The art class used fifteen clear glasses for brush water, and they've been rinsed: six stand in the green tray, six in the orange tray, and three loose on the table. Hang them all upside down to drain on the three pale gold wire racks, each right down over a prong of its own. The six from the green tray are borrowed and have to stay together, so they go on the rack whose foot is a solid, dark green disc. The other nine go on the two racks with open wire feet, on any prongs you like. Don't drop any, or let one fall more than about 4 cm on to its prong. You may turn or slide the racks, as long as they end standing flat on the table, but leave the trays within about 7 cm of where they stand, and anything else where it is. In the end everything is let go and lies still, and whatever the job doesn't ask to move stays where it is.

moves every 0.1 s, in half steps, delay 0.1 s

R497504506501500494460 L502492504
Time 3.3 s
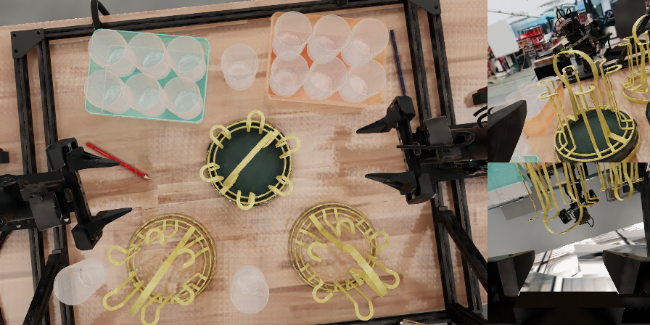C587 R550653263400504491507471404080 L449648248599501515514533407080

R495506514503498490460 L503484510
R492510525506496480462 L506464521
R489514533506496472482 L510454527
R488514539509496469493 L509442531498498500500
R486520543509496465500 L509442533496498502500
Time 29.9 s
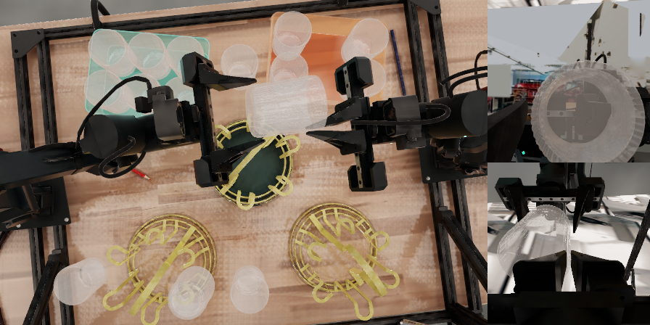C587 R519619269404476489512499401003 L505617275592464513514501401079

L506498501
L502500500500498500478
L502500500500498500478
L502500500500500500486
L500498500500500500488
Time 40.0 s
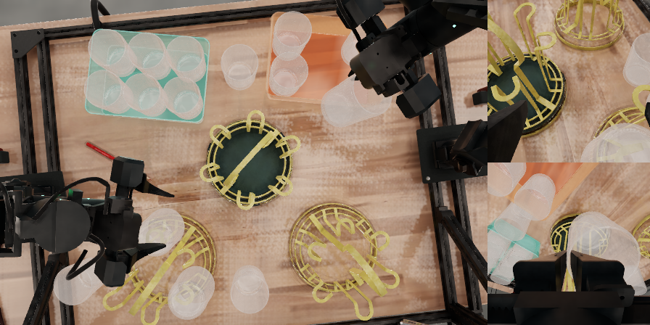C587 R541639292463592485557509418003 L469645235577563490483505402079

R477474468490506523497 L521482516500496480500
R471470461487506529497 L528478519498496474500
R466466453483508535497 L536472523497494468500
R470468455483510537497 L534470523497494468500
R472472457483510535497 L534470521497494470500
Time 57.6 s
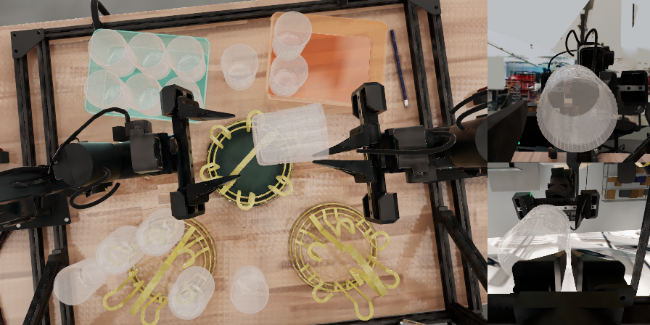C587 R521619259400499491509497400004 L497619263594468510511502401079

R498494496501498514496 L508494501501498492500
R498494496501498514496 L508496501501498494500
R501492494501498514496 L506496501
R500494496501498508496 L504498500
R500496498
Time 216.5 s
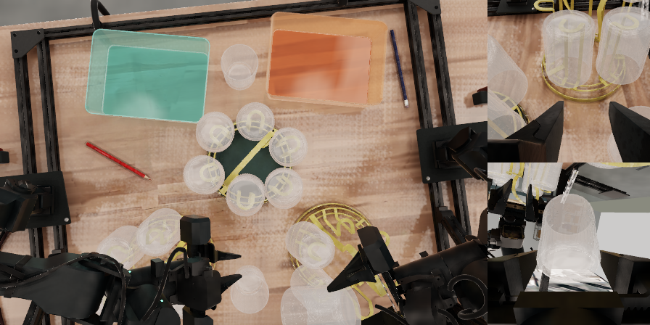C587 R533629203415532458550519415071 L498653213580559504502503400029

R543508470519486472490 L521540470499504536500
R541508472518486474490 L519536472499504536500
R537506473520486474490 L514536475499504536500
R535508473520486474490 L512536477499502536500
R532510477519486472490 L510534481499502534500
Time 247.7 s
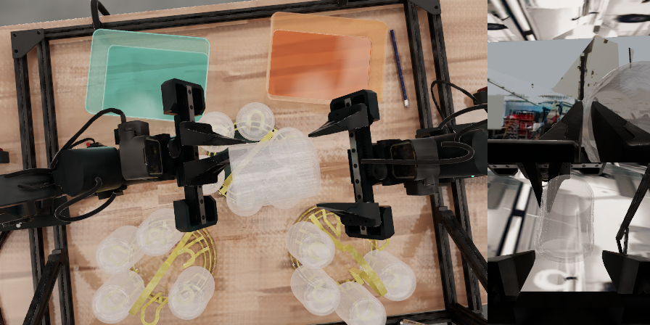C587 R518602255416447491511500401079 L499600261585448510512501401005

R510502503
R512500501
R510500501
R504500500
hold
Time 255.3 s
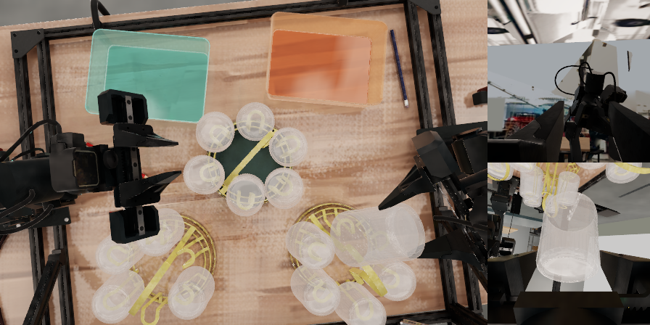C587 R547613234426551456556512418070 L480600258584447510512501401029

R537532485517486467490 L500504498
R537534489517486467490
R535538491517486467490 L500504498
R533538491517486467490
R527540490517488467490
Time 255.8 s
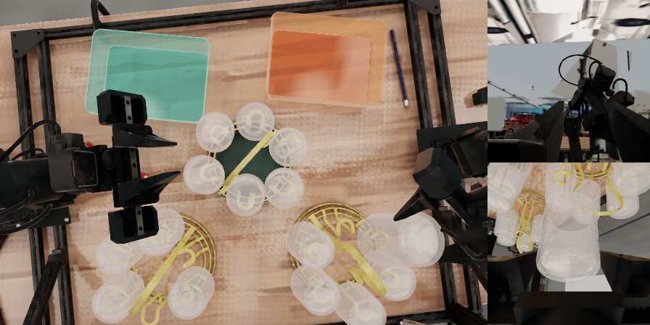C587 R556621231449575457569505428070 L479600258584447510512501401029

R523540490517488467490
R517538489517488471490
R513536489514488475490
R507532489507492485490
R503526488505496492490
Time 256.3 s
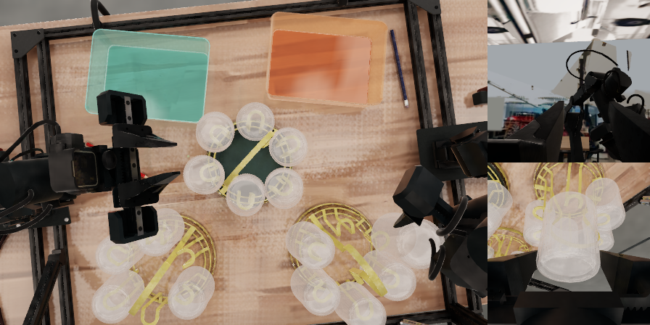C587 R561630228473589464576497435070 L479600258584447509512501401029

R501518492
R501514494
R498514496
R500514496
R498512496
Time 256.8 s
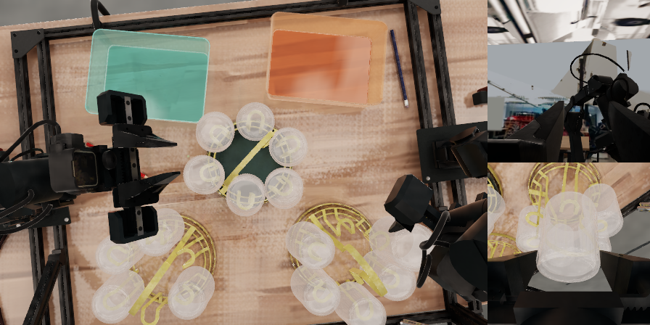C587 R562635226476590465577496437070 L479600258584447509512501401029

R498510496
R498510496
R500508498
R500508498
R500508498
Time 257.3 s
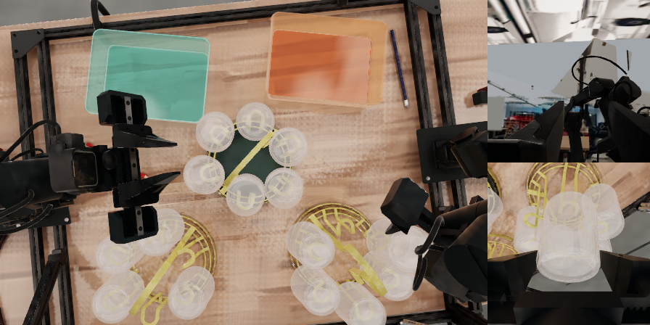C587 R561637225476590465577496437070 L479600258584447509512501401029

R500508498
R500504498
hold
hold
hold
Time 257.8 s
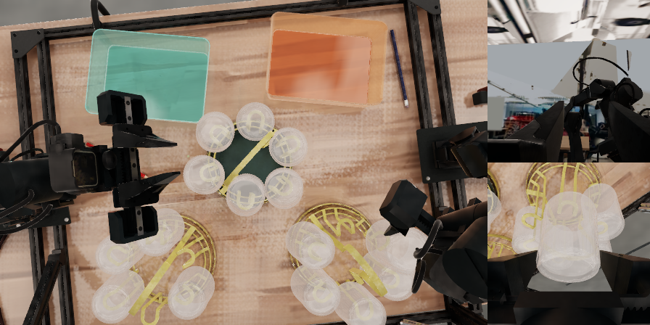C587 R561638225476590465577496437070 L479600258584447509512501401029

hold
R500510502502502498490
R502518502
R504536502504502500490
R502546500
R502548498
R502546500502502500490
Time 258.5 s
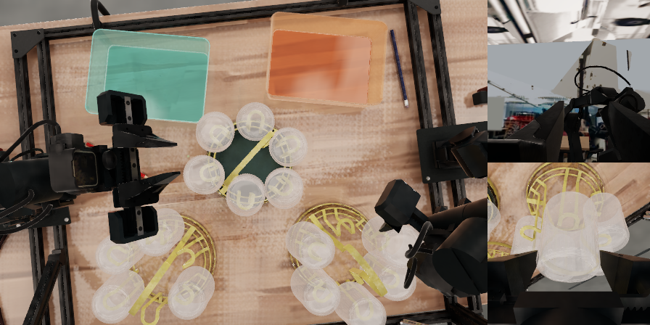C587 R562645225475591467576498436070 L479600258584447509512501401029

R502544498
R502542500
R502536500500500502490
R502532500
R500518500
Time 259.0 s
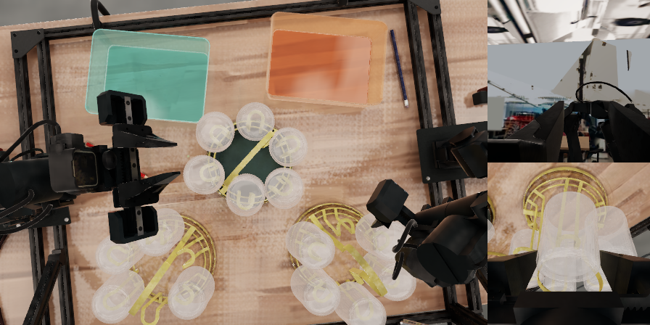C587 R562656225475591468576499435070 L479600258584447509512501401029

R500516500
R502518500
R502516500
R500512500
R500512500
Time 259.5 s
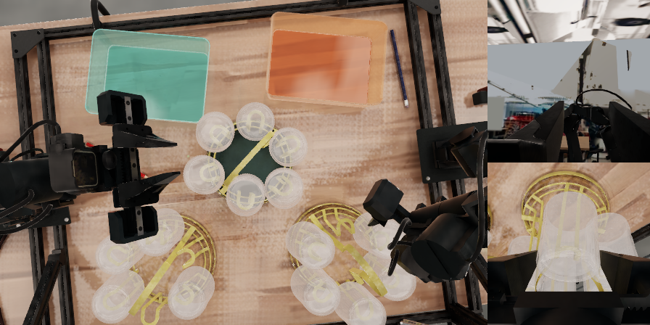C587 R563660225474591468576499435070 L479600258584447509512501401029

R500512500
R500508500
R500506500
R500508500
R500506498
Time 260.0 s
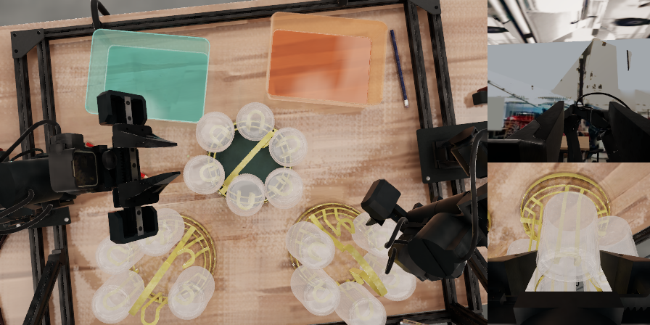C587 R563662225474591468576499435070 L479600258584447509512501401029

R502506500
R502506500
hold
hold
hold
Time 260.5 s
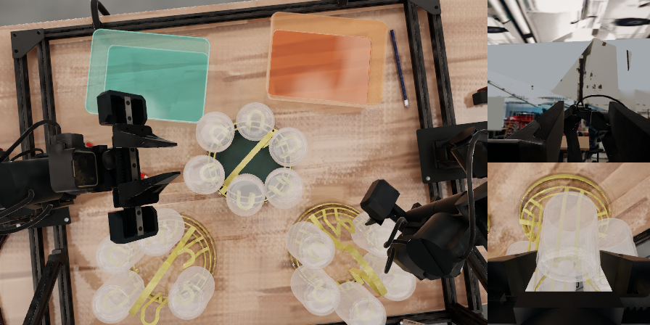C587 R563663225474591468576499435070 L479600258584447509512501401029

hold
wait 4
R500498500500500502514 L500500500500500502540
R500498500500500502510 L500500500500500502540
R500502500500500500508 L500500498500500500537
L500500500500500500518
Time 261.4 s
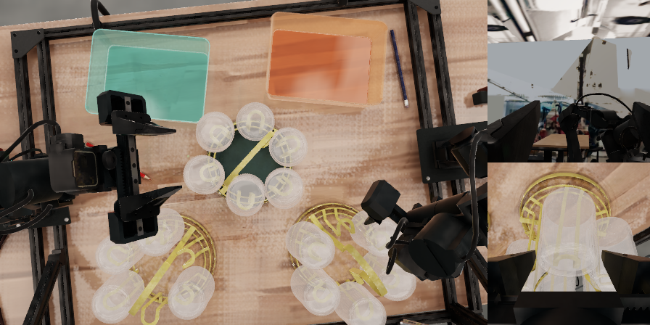C587 R563663225473591468576499435078 L479601258585447509512501401066

L500500500500500500507
hold
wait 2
R500496502
R500492502
R506472505
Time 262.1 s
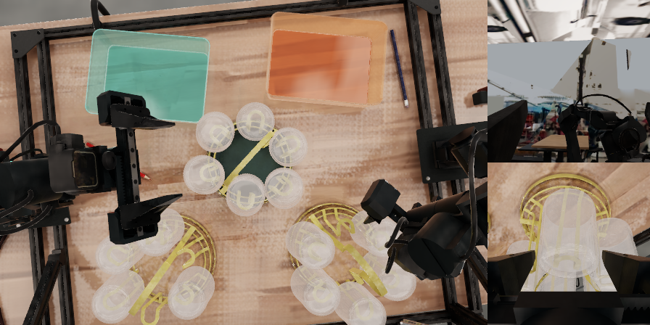C587 R563663225474591468576499435079 L479600258585447509512501401079

R509454509
R517440514
R521434516
R515452511
R515458509
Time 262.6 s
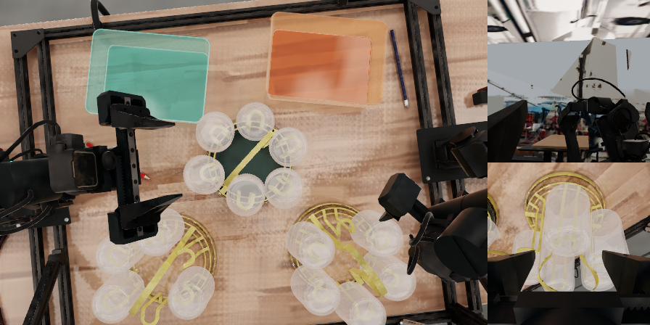C587 R566651228474591468576499435079 L479600258585447509512501401079

R515458509
R513458509
R511468507
R510474505
R508476505
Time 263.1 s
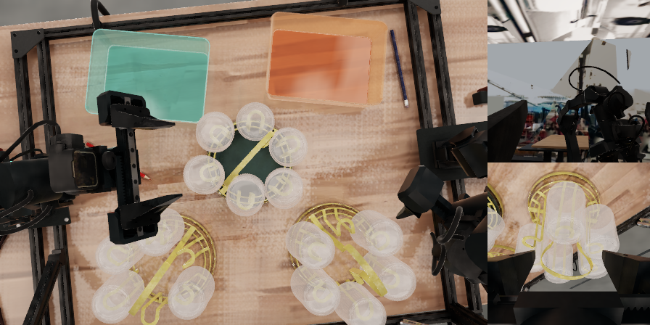C587 R569642230474591468576499435079 L479600258585447509512501401079

R506480505
R504490502
R504492500
R504492502
R504488502
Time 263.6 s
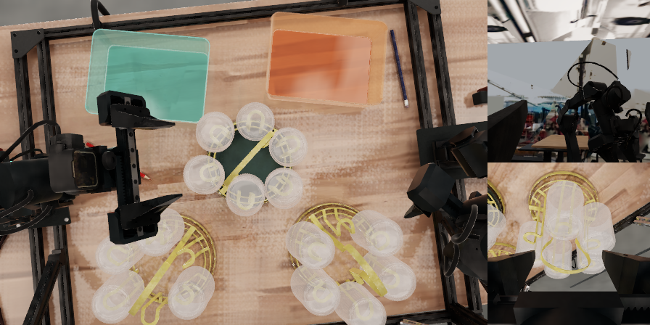C587 R570638231474591468576499435079 L479600258585447509512501401079

R502490502
R502492500
R502494500
R502494502
R502496500
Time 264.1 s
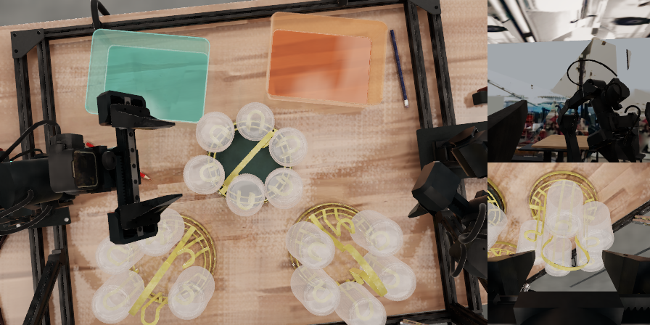C587 R571636231473591468576499435079 L479600258585447509512501401079

hold
hold
hold
hold
hold
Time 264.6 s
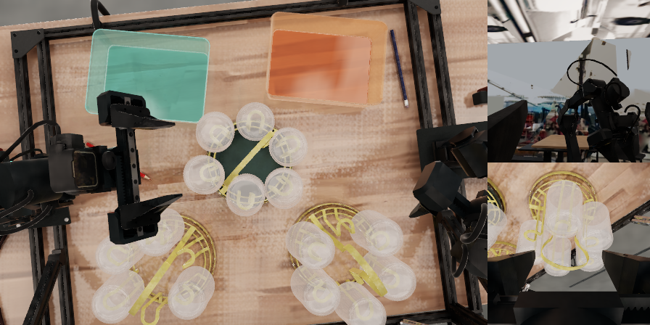C587 R571636231474591468576499435079 L479600258585447509512501401079

hold
hold
hold
hold
hold
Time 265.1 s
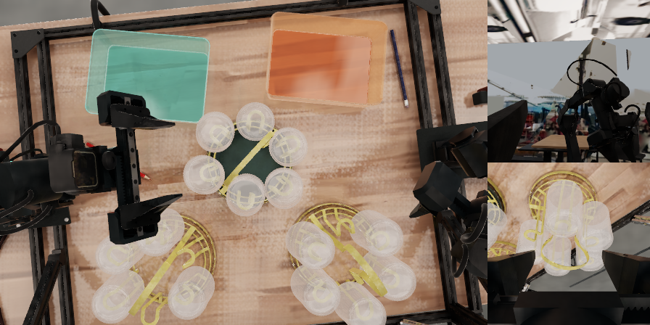C587 R571636231474591468576499435079 L479600258585447509512501401079

hold
hold
hold
hold
hold
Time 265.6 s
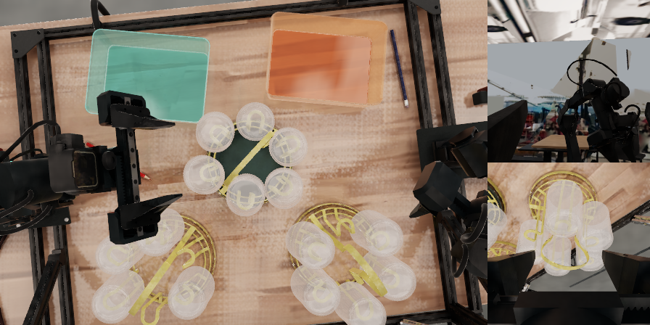C587 R571636231474591468576499435079 L479600258585447509512501401079

done
